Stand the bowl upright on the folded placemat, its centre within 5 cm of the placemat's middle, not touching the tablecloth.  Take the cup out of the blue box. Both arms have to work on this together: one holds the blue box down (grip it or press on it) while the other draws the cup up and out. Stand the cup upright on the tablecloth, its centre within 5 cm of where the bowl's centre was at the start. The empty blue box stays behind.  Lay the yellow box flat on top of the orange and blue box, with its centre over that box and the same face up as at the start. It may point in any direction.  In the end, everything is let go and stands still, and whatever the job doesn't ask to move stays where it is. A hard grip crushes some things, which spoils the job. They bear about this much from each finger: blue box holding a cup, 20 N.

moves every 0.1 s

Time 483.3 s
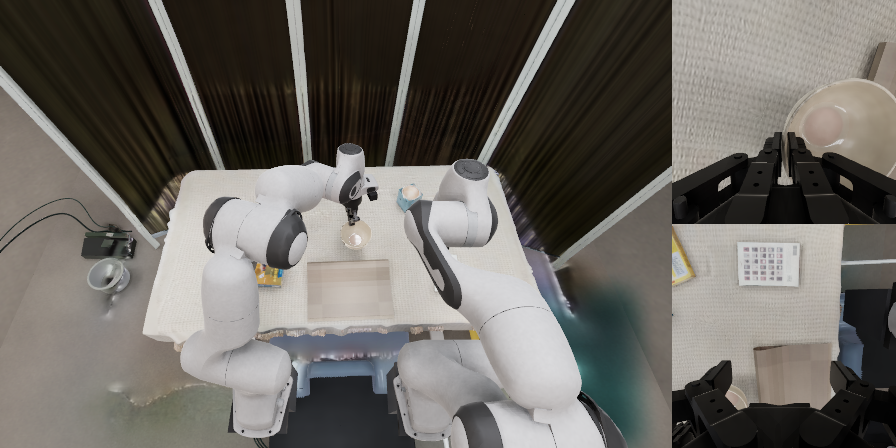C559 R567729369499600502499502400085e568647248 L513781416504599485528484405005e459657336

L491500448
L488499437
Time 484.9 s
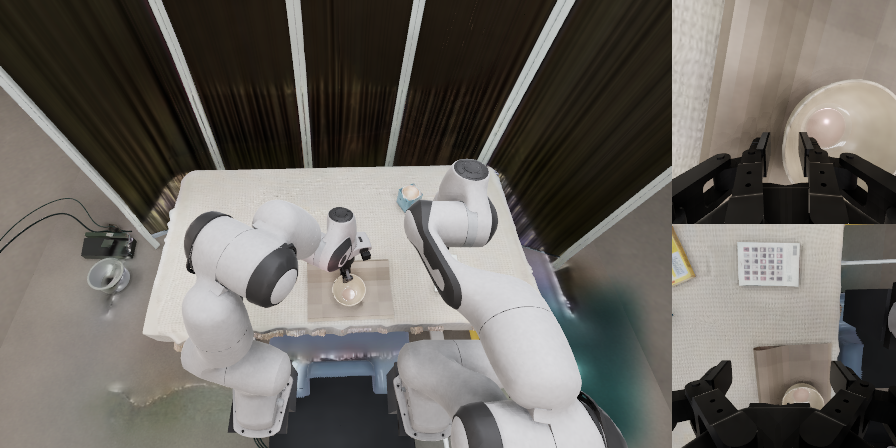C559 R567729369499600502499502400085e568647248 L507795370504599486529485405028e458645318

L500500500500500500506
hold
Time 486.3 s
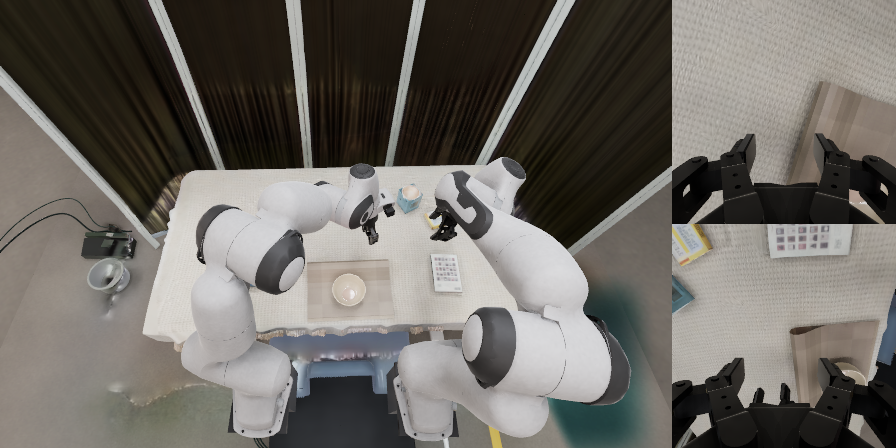C559 R575745393463593507491504400059e574639281 L530775403513599496535491407052e461651326

R516533560504503525477 L543501549504497497512
R519533560505503525487 L543501550504497497507
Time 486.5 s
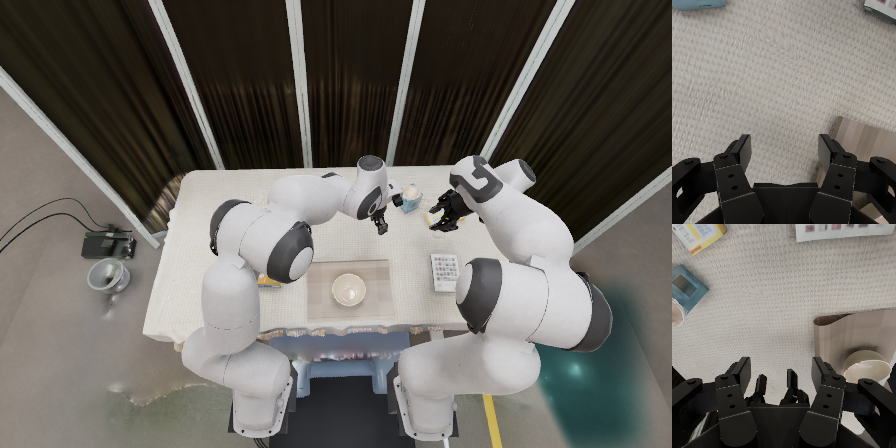C559 R578752405447584510488504401049e575640300 L538776413516599499537493407060e465656333

R519534559505503525476 L543499550504496497512
R519534560505503526485 L543499551504496497507
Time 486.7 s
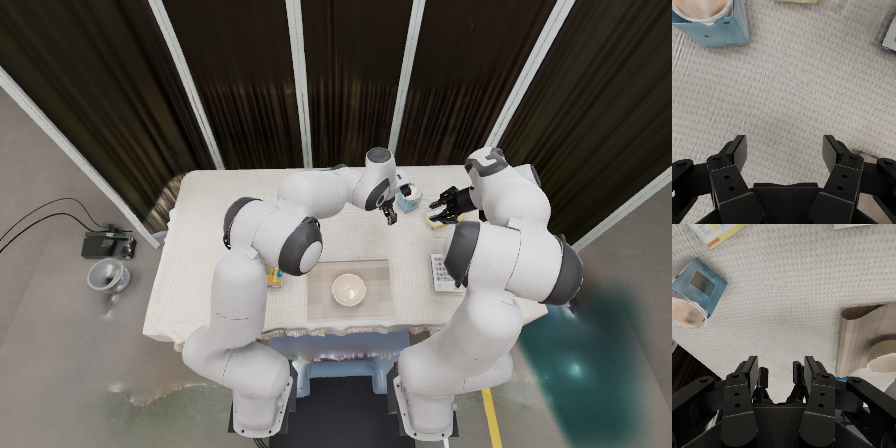C559 R581759416433573514484504401037e575647320 L547776424518598503539495408067e469663339

R520534560504503526476 L543500551504497497511
R521533560504503525484 L544500551504497496506
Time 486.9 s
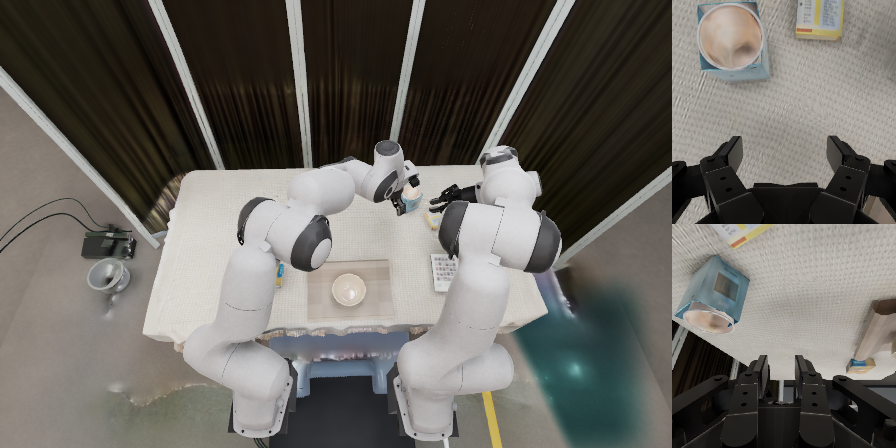C559 R585767428421559517480503402021e579659338 L555776435521598506541497409073e473671345

R520532559504503524480 L542499550503497497511
R519531557505503524488 L540499548503497497507
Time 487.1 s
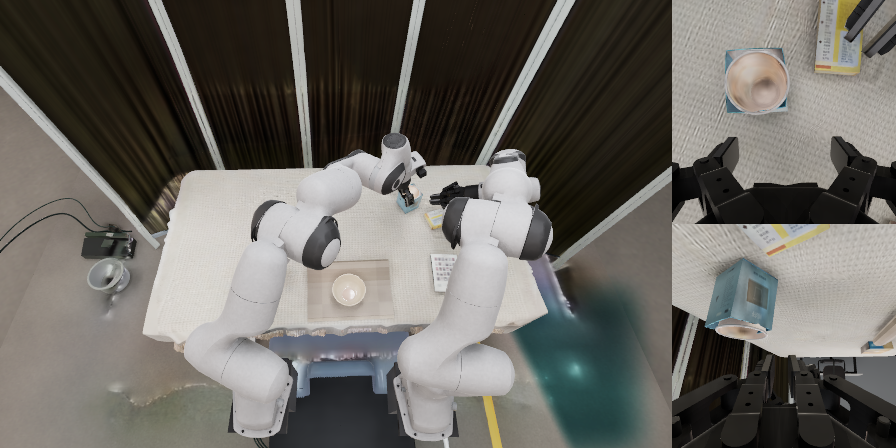C559 R588774440413544521477501403010e587673349 L563776445523597509543498410080e478681349

R515524544503502518486 L531500536503497498507
R511516532502501512495 L522500526502498498500
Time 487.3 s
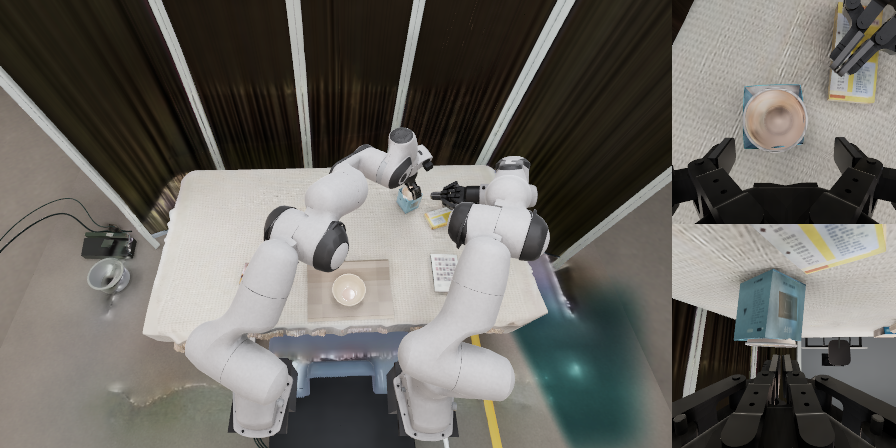C559 R591780448408532523475500403003e594687355 L569776452525596512545500411083e482690352

R504502516501500505500 L509499511
R500498506 L502497505
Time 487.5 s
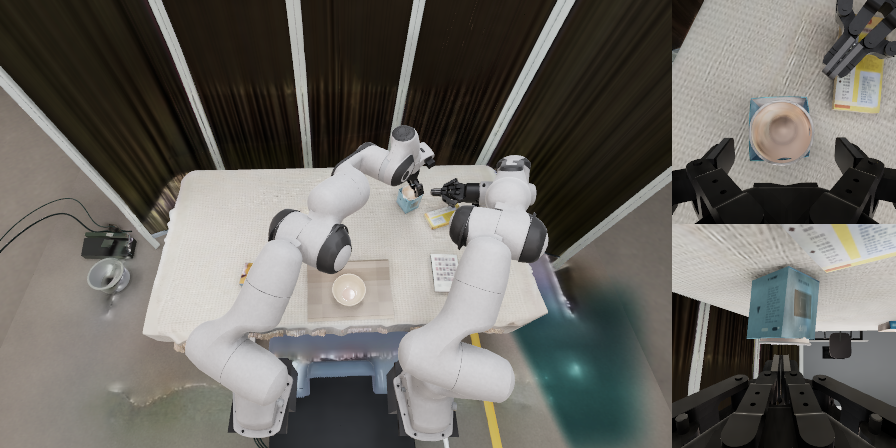C559 R591780451407529523475500403001e596691356 L570776454525596512545500411084e483694353

hold
hold
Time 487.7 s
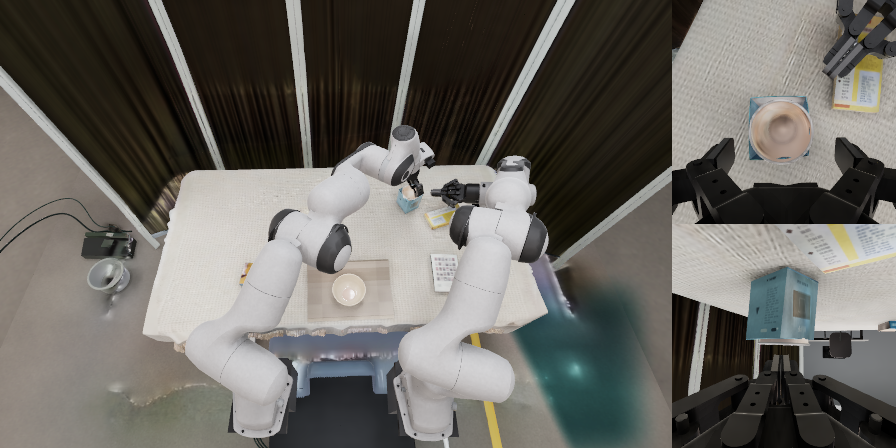C559 R591780451407529524475500403001e596691356 L570776454525596512545500411084e483694353

hold
hold
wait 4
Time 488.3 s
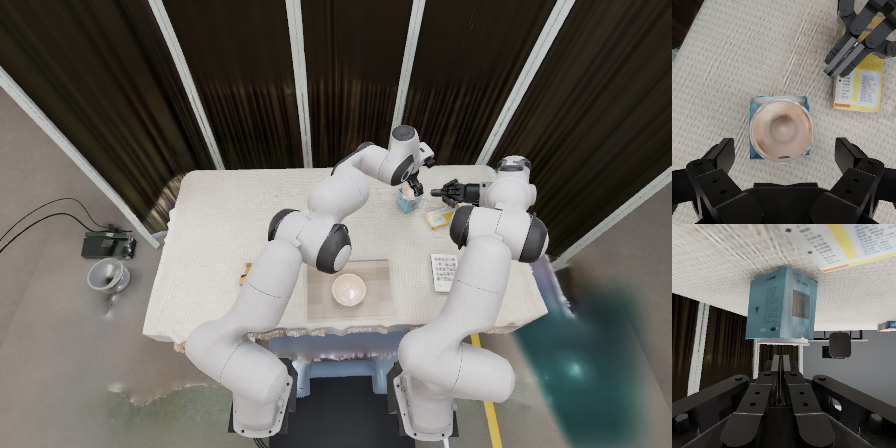C559 R591779451407529523476500403001e596691356 L570776454525596512545500411084e483694353

R492502504 L503513503
R483505508 L506527506500499500500
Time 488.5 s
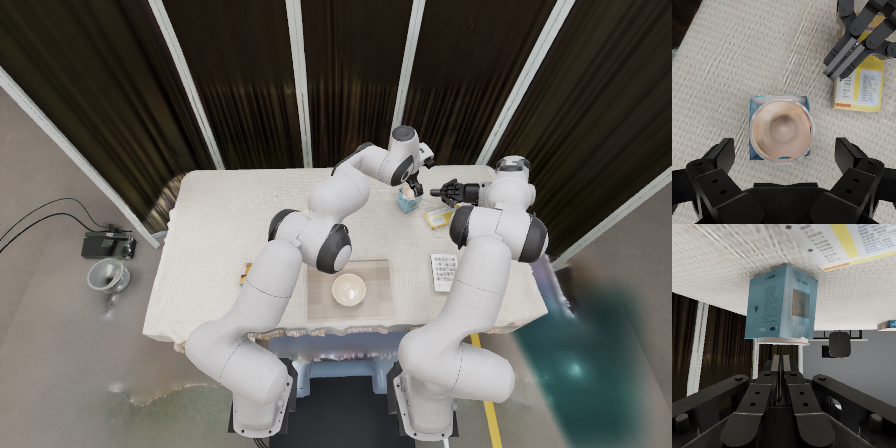C559 R589780452407529523476500403001e596691357 L570778454525596512545499411084e484696353

R481508510500499500499 L509531507
R485509508 L509523506
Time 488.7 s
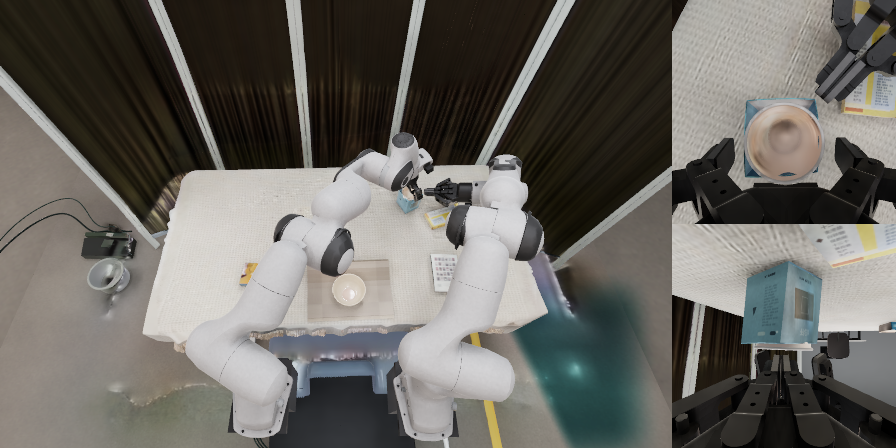C559 R585781453407529522477500403001e594691357 L572786455525596512546499411084e486703354

R496508504 L504505503
R501506502
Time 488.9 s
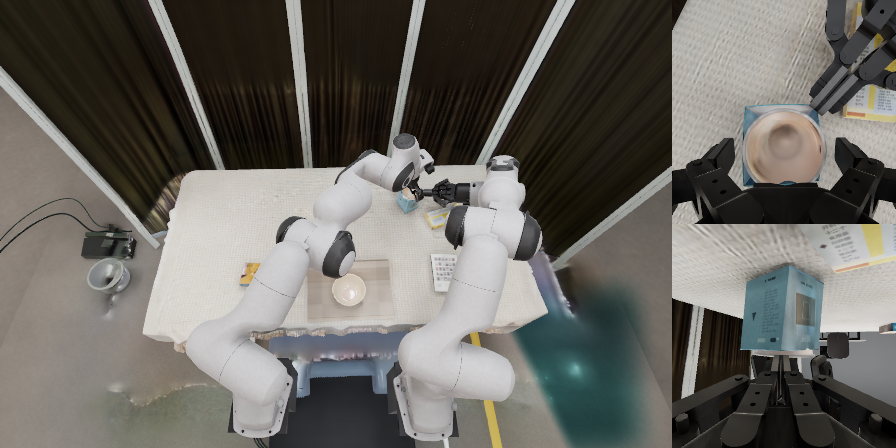C559 R584783453407529522477500403001e594692358 L573786456525596512546500411084e486705354

R501505502
R500505502 L500501499
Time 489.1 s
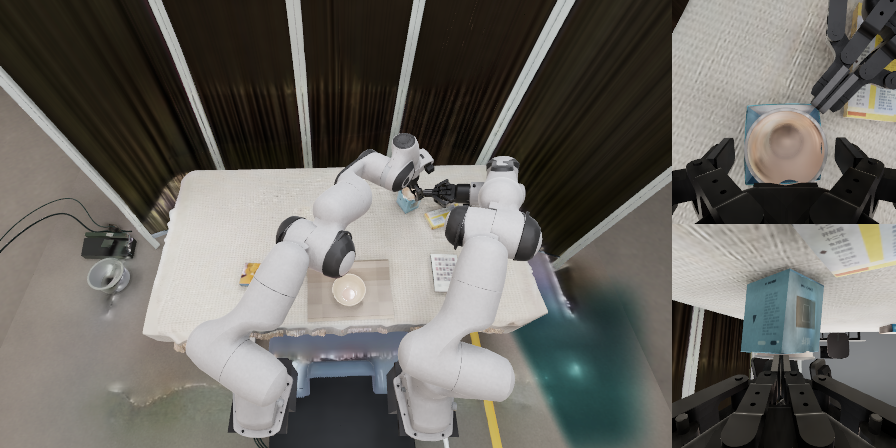C559 R584783453407529522477500403001e594693358 L573786456525596512546500411084e486705354

R500504502 L500501499500500501460
R500503502 L500501500500500501460
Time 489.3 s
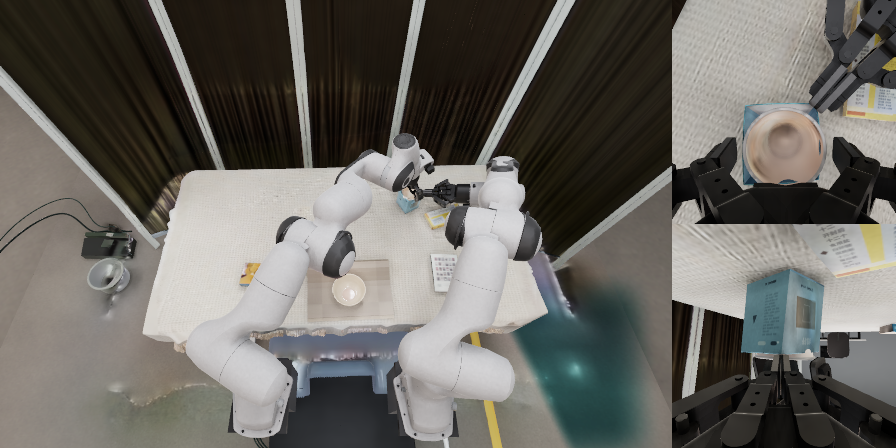C559 R584784453407529522477500403001e594693358 L573786456525596512546500411076e486705354

R500503502 L500501500500500500460
R500503502 L500501501500500500460
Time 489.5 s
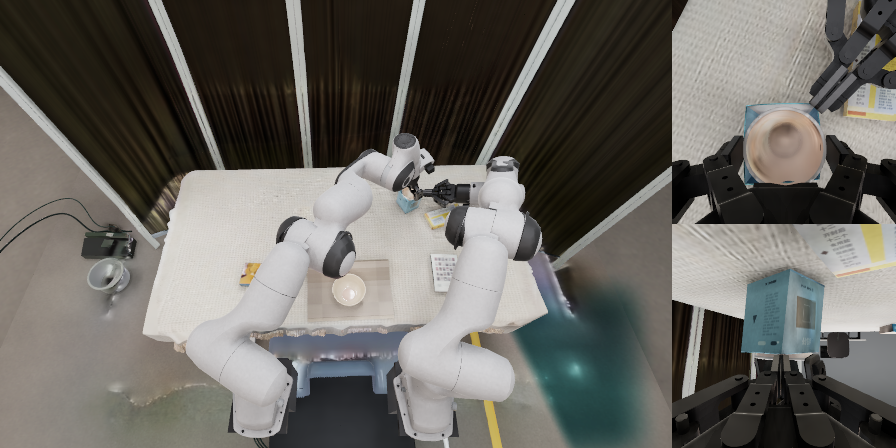C559 R584784453407529522477500403001e594693358 L573786456524596512546500411068e486705354

R500503501 L500502500500500500460
R500503501 L500501500500500500460
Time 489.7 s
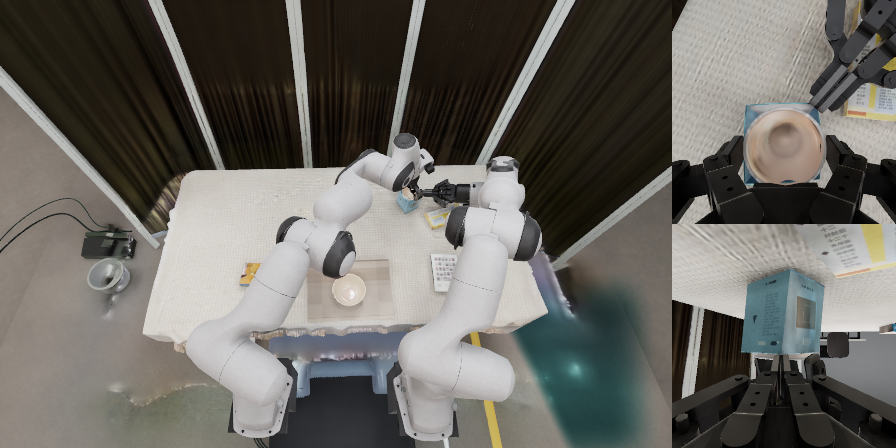C559 R584784454407528522477500403001e594693358 L573786456524596512546500411068e486705354

R500503501 L500501500500500500460
R500503501
R500503501
R500503501
R500503501
R500503501
R500503501
R500503501
R500503501
R500503501 L500494500
R500503501 L500487500
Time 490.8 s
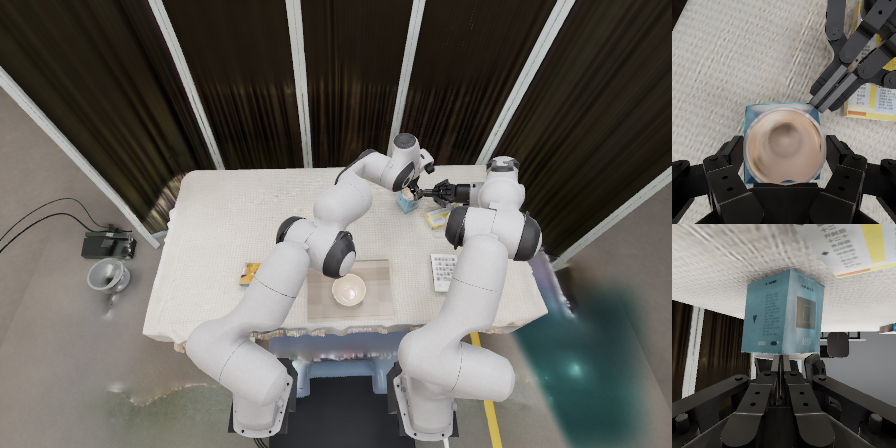C559 R584784454407528522477500403001e594693358 L573786456524596512546500411068e486705354

R500503501 L500474500
R500503501 L499464499
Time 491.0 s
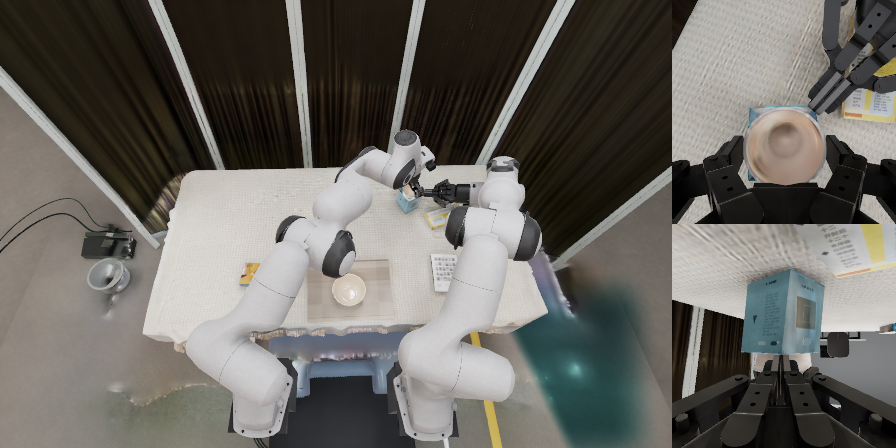C559 R584784454407528522477500403001e594693358 L573780456524596513546500411068e486703354

R500503501 L499455499
R500503501 L499452498
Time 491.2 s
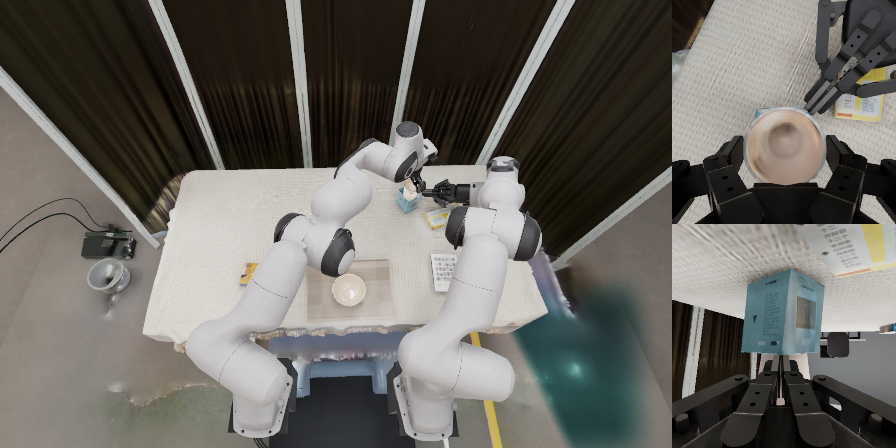C559 R584784454407528522477500403001e594693358 L573774456524596513546500411068e486700353

R500503501 L500461499
R500503501 L500472498
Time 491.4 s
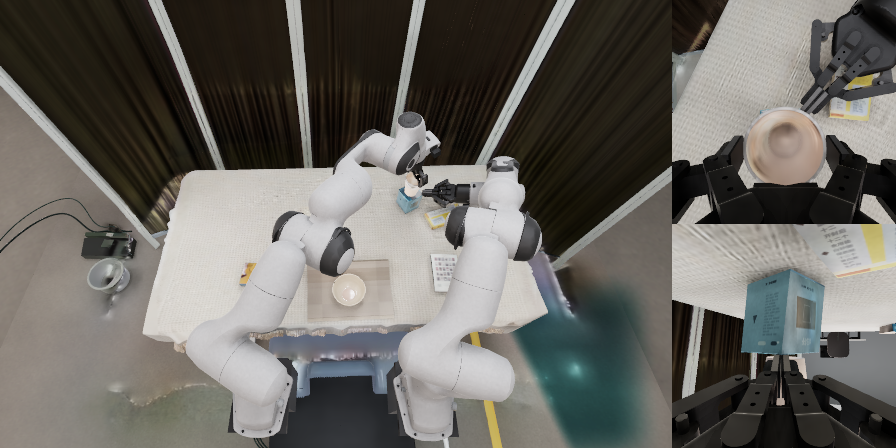C559 R584784454407528522477500403001e594693358 L573764456524596513546500411068e485696352

R501498501 L500490499
R502493501 L501496499
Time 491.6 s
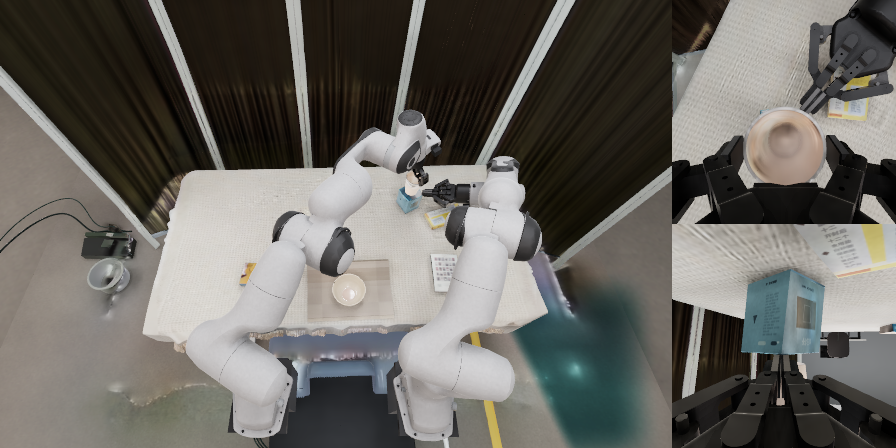C559 R584783454407529522477500403001e594693358 L573763456524596513546500411068e486696352

R502493500 L500497499
R501495499 L500496499
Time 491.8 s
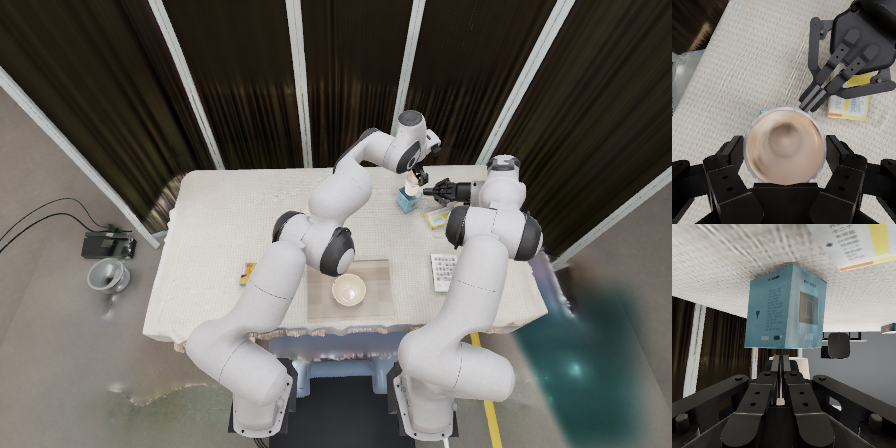C559 R585782454407529522477500403001e594692358 L573763456524596513546500411068e486696352

R500499498 L500496500
L500496500
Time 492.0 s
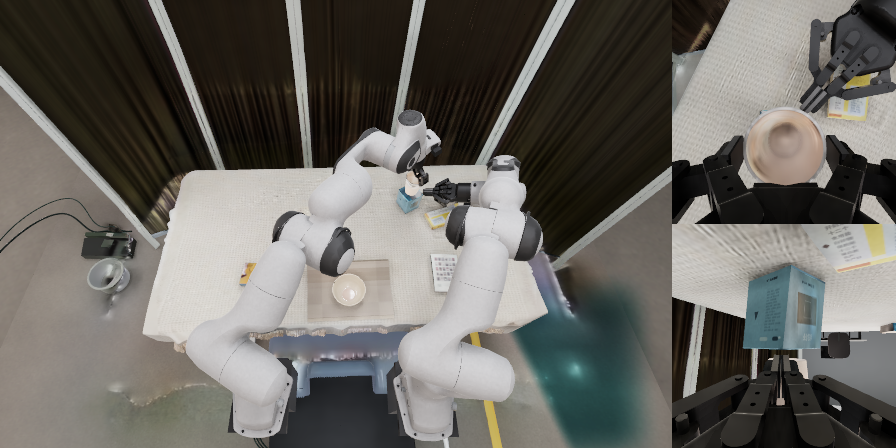C559 R585782454407529522476500403001e594692358 L573763456524596513546500411068e486696352

L500497499
L500498499
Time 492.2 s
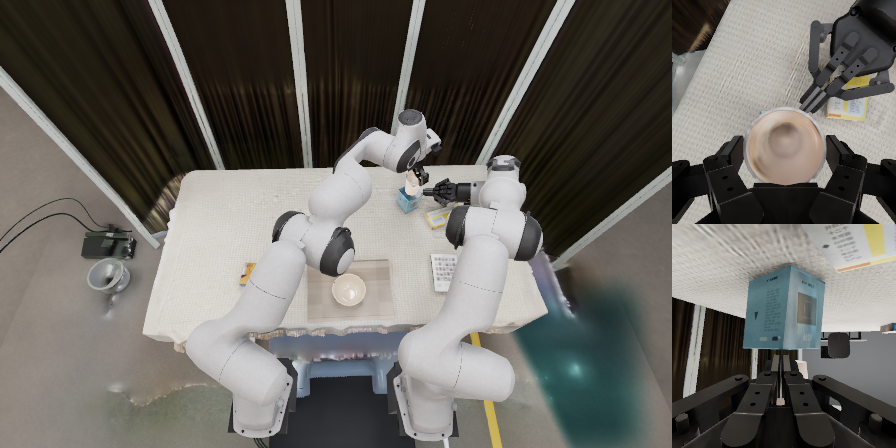C559 R585782454407529522476500403001e594692358 L573762456524596512546500411068e485696352

hold
hold
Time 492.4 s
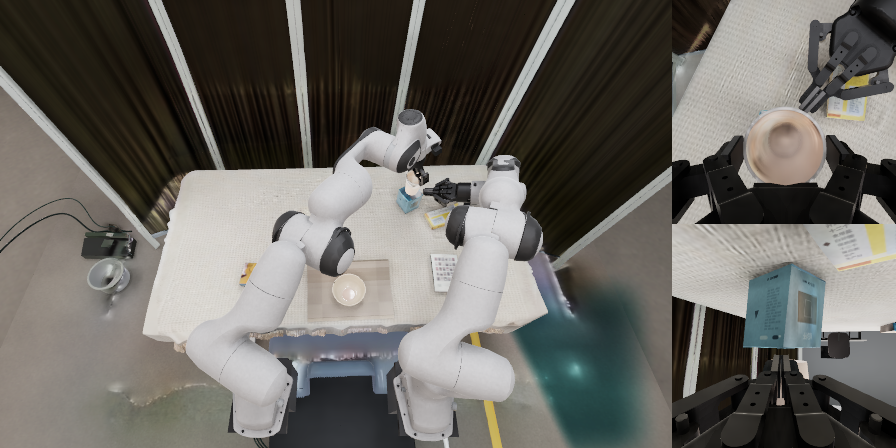C559 R585782454407529522477500403001e594692358 L573762456524596512546500411068e485695352

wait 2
L489500491
L478500483
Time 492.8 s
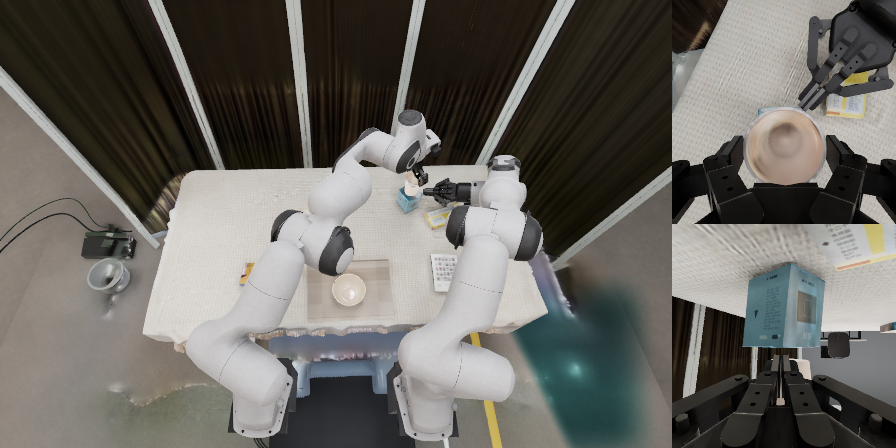C559 R585782454407529522477500403001e594692358 L571762454524596512546500411068e484691351

R512490496 L464499471
R512490496 L473499477
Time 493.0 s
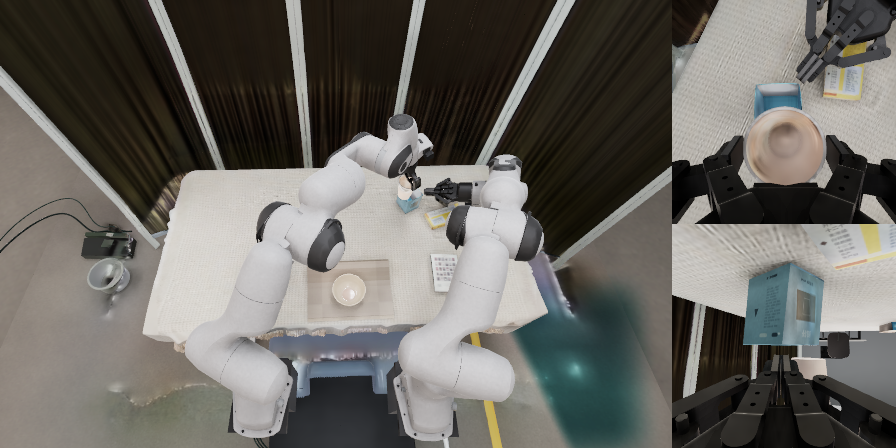C559 R587780453407529522476500403001e595691357 L563762449524596512546500411068e479679348

R520482493 L470502471
R517491491500495487514 L463503465
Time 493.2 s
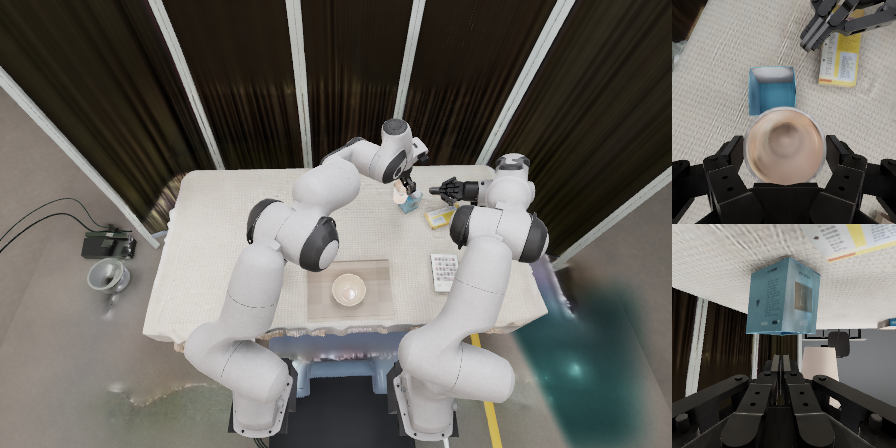C559 R591778451408531522478501403003e595689356 L558762443524596512546500411068e474671344

R518496488500490475513 L447501455
R513499490499488467526 L446497455
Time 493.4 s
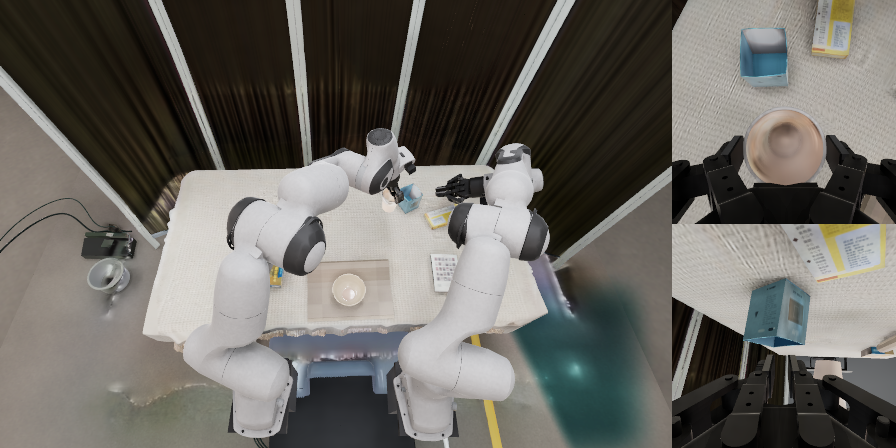C559 R595776449415550515486506401014e592684355 L547762434524596512546500411068e468660337

R508505490500488467517 L452499456
R511513487500488467532 L454502457
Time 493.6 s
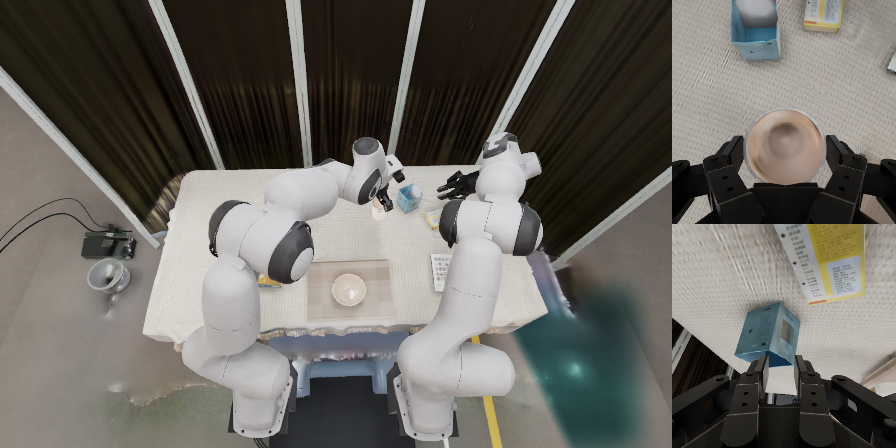C559 R598778447428569508497509400029e585678354 L537762425524596512546500411068e463653329

R512510486500488467523 L451501457
R513508486500488467529 L454508460
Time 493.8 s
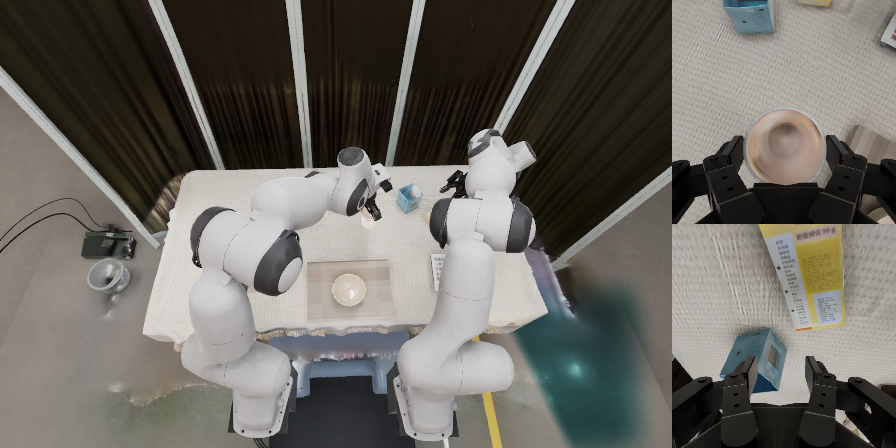C559 R601779445446584503509509401047e577673352 L527762416524596512546500411068e458647321

R511509486500488467520 L459518462
R512510486500488467527 L476538476
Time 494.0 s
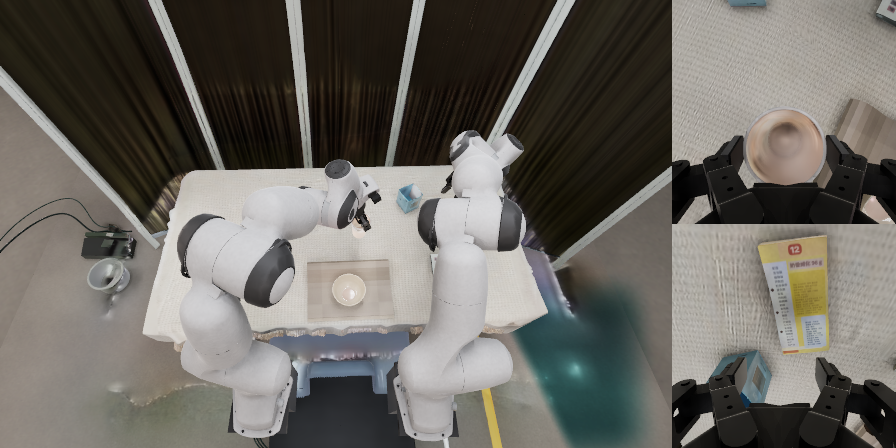C559 R603781442468595500520507402062e570669349 L519767409524596512546499411068e456645317

R513509487501488467518 L488549488
R509505490500491475522 L500546498
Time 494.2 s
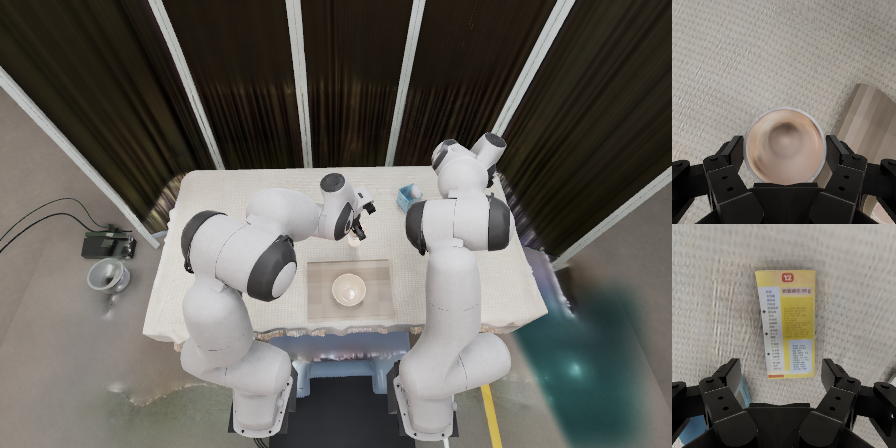C559 R606783440490599499529503404075e563666347 L517778407524596512546499411068e457647321

R507503492500494483515 L502537500
R507501497500498493505 L502519500
